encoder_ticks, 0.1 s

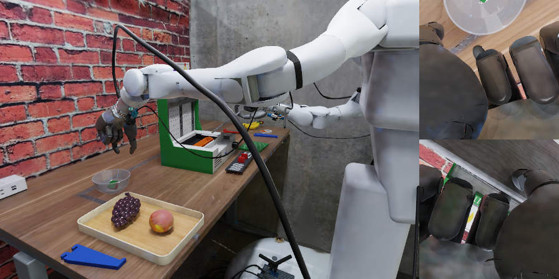R joints -78 -43 -36 -131 -91 -38 -18, 451 -72 209, 82 24 -52, -54 4 -84, 3, tips -13 -150 240, -13 -161 242, -3 -137 150, 18 -140 143, 34 -152 127. L joints 12 58 42 -75 29 0 -26, 682 389 136, -3 -6 -100, 97 24 -5, 41, tips -48 141 239, -47 190 238, -19 146 142, 0 150 131, 19 159 122. Camera 42 970 418, 45 -85 -28, -88 -47 0
1158,1555,1635,558,1014,1611,1849,3,-13,-150,240,-13,-161,242,-3,-137,150,18,-140,143,34,-152,127,2189,2704,2522,1190,2380,2049,1754,41,-48,141,239,-47,190,238,-19,146,142,0,150,131,19,159,122

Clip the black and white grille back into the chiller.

1191,1630,1580,599,951,1603,1861,0,-13,-150,240,-13,-160,241,-3,-137,150,18,-140,143,34,-152,127,2209,2727,2504,1119,2349,2073,1721,44,-48,141,239,-47,190,238,-19,146,142,0,150,132,19,159,122
